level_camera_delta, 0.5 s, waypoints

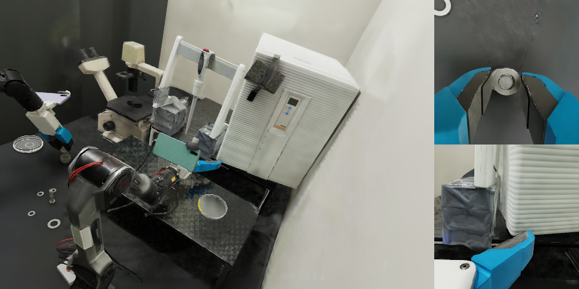R 97 569 786, 44 6 89, 90 -1 -44, 157. L -433 704 805, 21 91 36, 98 -19 -10, 30. Camera 782, 15 54 83, 96 -27 0

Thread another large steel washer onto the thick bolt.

R500500500500500500500 L498506498497500502489
